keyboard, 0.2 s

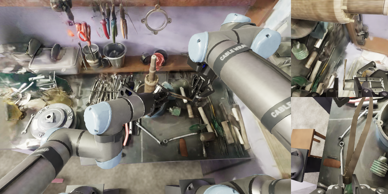R 221 536 315, -27 86 -44, -19 40 90, 18. L 96 497 296, 70 50 51, 29 -85 44, 28. Camera 771, 2 86 51, 100 -2 0

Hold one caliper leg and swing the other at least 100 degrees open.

R> x17
